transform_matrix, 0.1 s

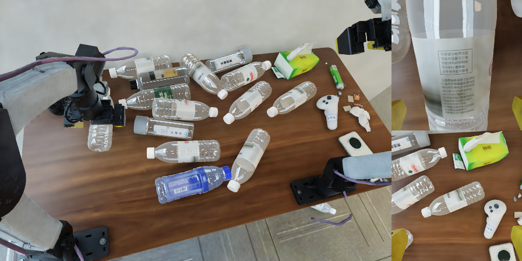R 274 -406 302, 47 1 -88, 0 -100 -1, 94. L 304 255 61, 6 -1 -100, -15 -99 0, 93. Camera -59 136 671, 42 -21 -88, -24 -96 12
right matrix: 0.880 0.003 0.474 0.274 -0.004 -1.000 0.014 -0.406 0.474 -0.014 -0.880 0.302; gripper: 0.094
left matrix: 0.987 -0.149 0.064 0.304 -0.148 -0.989 -0.009 0.255 0.064 0.000 -0.998 0.061; gripper: 0.093

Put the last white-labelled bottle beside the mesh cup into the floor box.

left matrix: 0.984 -0.148 0.095 0.313 -0.147 -0.989 -0.016 0.255 0.097 0.002 -0.995 0.034; gripper: 0.094
